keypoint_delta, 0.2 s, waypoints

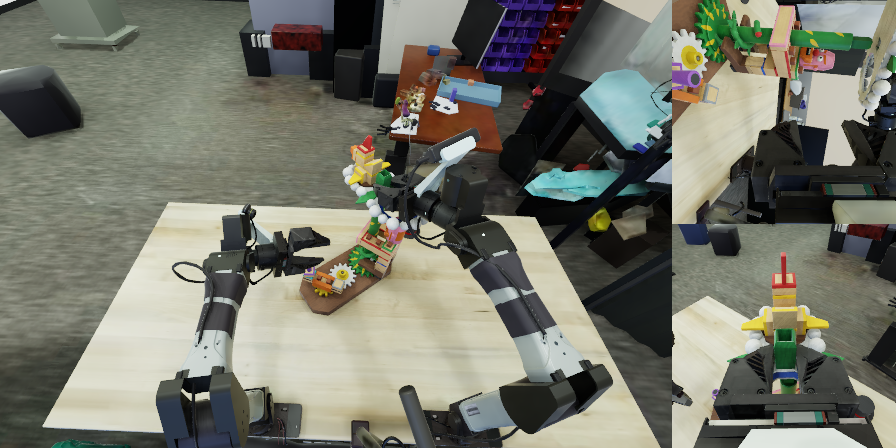R 124 464 506, -56 25 79, 81 0 58, 26. L -27 581 389, 91 25 32, 24 -97 7, 57. Camera 865, 2 78 63, 100 -2 0

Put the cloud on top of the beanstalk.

R501492499518488516475487486 L500500500501496501499505500
